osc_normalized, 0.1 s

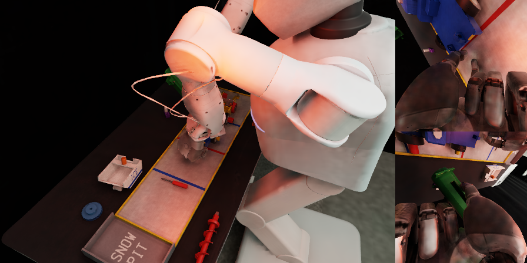R 465 -137 166, 4 39 -92, -79 58 21, 42, tips -57 -67 199, -54 -121 200, -28 -77 96, -8 -81 90, 9 -89 81. L 365 37 39, 1 -64 -77, 16 76 -63, 16, tips -50 80 193, -49 105 193, -29 79 95, -10 81 92, 9 87 82. Camera 94 682 765, 27 -68 -68, -93 -36 0

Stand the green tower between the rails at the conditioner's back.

[0.005, -0.014, 0.006, 0.002, -0.003, 0.000, 1.00, 0.000, 0.000, 0.000, 0.000, 0.000, 0.000, 0.000, 0.000, 0.000, 0.000, 0.000, 0.000, 0.000, 0.000, 0.000, 0.000, 0.000, 0.000, 0.000, 0.000, 0.000, 0.63, 0.000, 0.000, 0.000, 0.000, 0.000, 0.000, 0.000, 0.000, 0.000, 0.000, 0.000, 0.000, 0.000, 0.000, 0.000]
